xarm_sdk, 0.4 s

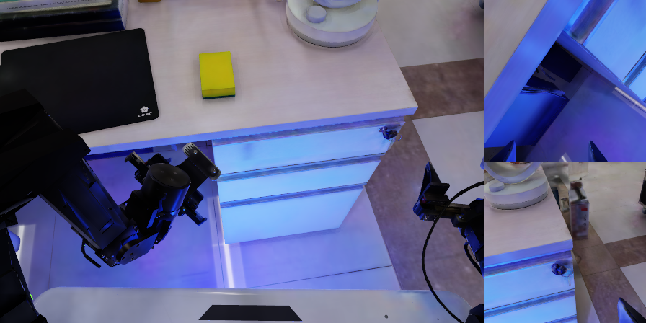R 240 -305 109, 96 -2 -27, -5 -99 -9, 87. L 309 146 -23, 82 -6 -57, -46 -67 -58, 46. Camera -35 18 616, 50 1 -87, 1 -100 0
right.set_servo_cartesian([239.7, -304.8, 109.0, -160.9, -73.3, -21.2])
right.set_gripper_position(850)
left.set_servo_cartesian([309.0, 146.1, -23.0, -134.8, -35.3, -64.7])
left.set_gripper_position(445)

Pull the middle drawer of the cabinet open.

left.set_servo_cartesian([316.4, 108.7, -73.5, -131.0, -25.5, -72.6])
left.set_gripper_position(434)
